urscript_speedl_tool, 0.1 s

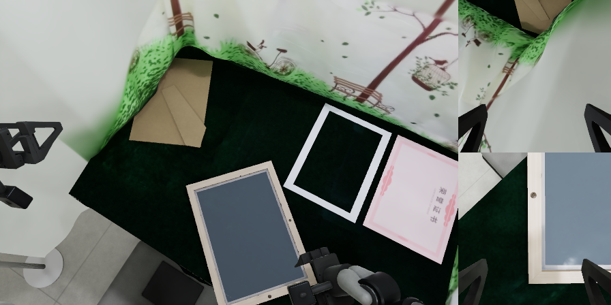R 174 796 -18, -41 90 -12, -29 -1 96, 89. L -341 537 249, 40 60 69, -90 40 17, 89. Camera 871, 0 94 35, 100 0 0

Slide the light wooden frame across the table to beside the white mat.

speedl(in_tool([0.003, 0.004, 0.035, 0.02, -0.02, 0.01]), a=5) # right
rq_move(29) # right
speedl(in_tool([0.032, -0.153, -0.041, -0.18, 0.24, 0.26]), a=5) # left
rq_move(2) # left
